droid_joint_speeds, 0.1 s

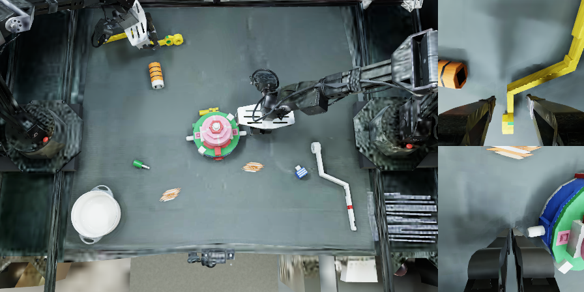R joints -6 11 36 7 28 76, 17 -98 16, -3 25 -97, -6 97 25, 0. L joints 54 17 24 -23 43 -128, 288 179 31, -5 -31 -95, 95 28 -14, 37. Camera -264 -1 990, 24 0 -97, -1 -100 0

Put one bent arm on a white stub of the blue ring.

[0.00, 0.00, 0.00, 0.00, 0.00, 0.00, 1.00, -0.02, 0.07, -0.01, -0.02, -0.05, 0.01, 0.44]
